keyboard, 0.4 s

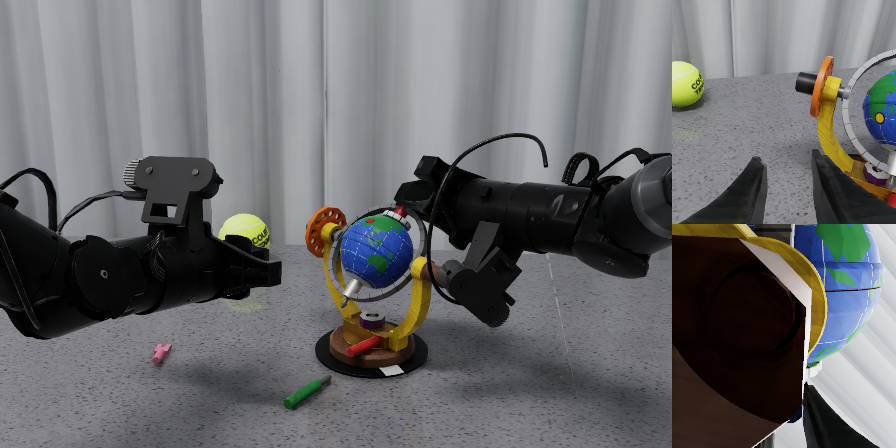R 79 235 768, -62 12 77, -62 -67 -40, 13. L -86 274 713, 41 24 88, 91 -7 -41, 24. Camera 391, 0 32 95, 100 0 0

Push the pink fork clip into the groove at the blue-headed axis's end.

R> d3 f6 w3 k5 j5 x4 L> a34 f25 s8 k5 q7 j2
